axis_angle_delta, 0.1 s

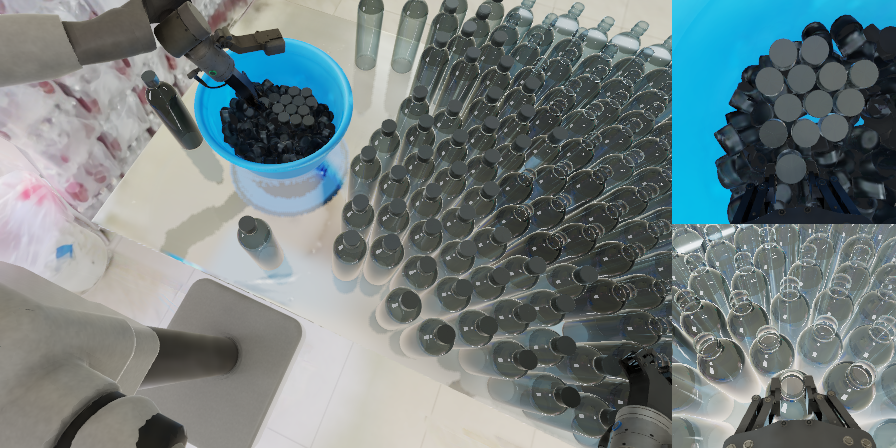R 336 -810 227, 71 -42 -57, -51 -86 0, 21. L 606 5 75, 28 -25 -93, -68 -73 0, 29. Camera 164 -384 788, 31 14 -94, 40 -92 0

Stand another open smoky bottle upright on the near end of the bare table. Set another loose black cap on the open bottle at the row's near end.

right position: 0.1 -0.4 6.3; rotation: -0.50 -0.52 0.69 1.5; gripper: 0.0
left position: -2.1 1.0 5.1; rotation: -0.34 -0.24 -0.91 7.7; gripper: 1.2
